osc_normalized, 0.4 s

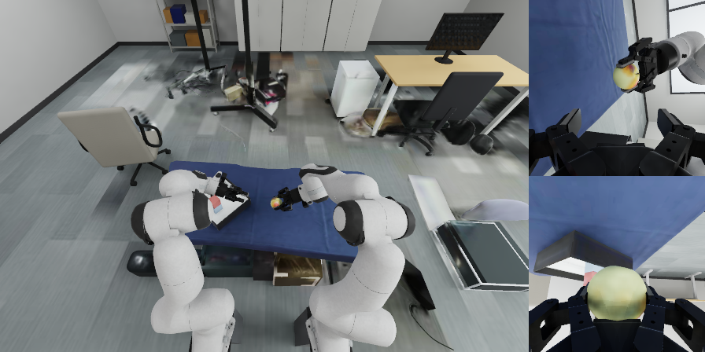R 525 -23 166, -7 85 -52, -99 -10 -3, 50. L 529 141 209, -12 -92 -37, -18 -35 92, 85. Camera -94 12 1149, 64 2 -77, 3 -100 -1

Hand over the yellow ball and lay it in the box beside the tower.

[-0.022, 0.033, 0.101, 0.299, 0.052, -0.055, 0.77, -0.046, -0.186, 0.014, -0.228, 0.087, 0.087, -1.00]
